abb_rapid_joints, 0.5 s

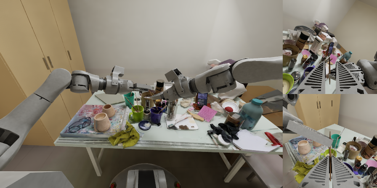R joints 32 -73 -128 -132 94 -20 -12, 310 -44 252, 58 57 -58, 71 -71 0, 5. L joints 54 45 18 -106 -93 58 -4, 332 -11 294, 41 -85 -32, -63 -52 57, 32. Base. Camera -237 25 593, 86 0 -50, 0 -100 -1
T_ROB_R: MoveAbsJ [31.6,-72.9,-128.1,-131.9,94.1,-19.9,-12.4], vmax, fine, tool0;
T_ROB_R: g_MoveTo 4.9;
T_ROB_L: MoveAbsJ [54.3,44.6,17.7,-105.9,-92.7,58.4,-4.3], vmax, fine, tool0;
T_ROB_L: g_MoveTo 32.4;
Set_base [0.0,0.0,0.0];

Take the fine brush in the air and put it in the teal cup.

T_ROB_R: g_MoveTo 0.0;
T_ROB_L: MoveAbsJ [53.3,44.0,19.2,-105.0,-92.2,57.3,-4.4], vmax, fine, tool0;
T_ROB_L: g_MoveTo 0.0;
Set_base [-0.1,0.0,0.0];
